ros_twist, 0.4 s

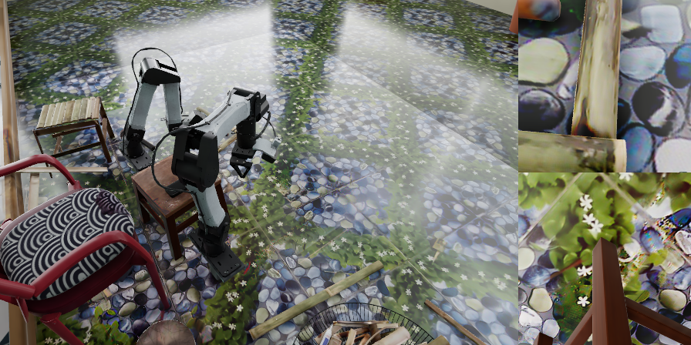R 207 -194 342, -1 0 -100, -80 -60 0, 94. L 338 251 96, 72 17 -67, 29 -96 7, 54. Camera -249 -813 1072, 45 55 -71, 77 -63 0

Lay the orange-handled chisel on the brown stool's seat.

right_twist: {linear: {x: 0.001, y: 0.000, z: 0.000}, angular: {x: 0.00, y: 0.00, z: 0.00}}
right_gripper: {position: 0.095}
left_twist: {linear: {x: 0.054, y: 0.066, z: 0.008}, angular: {x: -0.30, y: 0.21, z: 0.58}}
left_gripper: {position: 0.055}
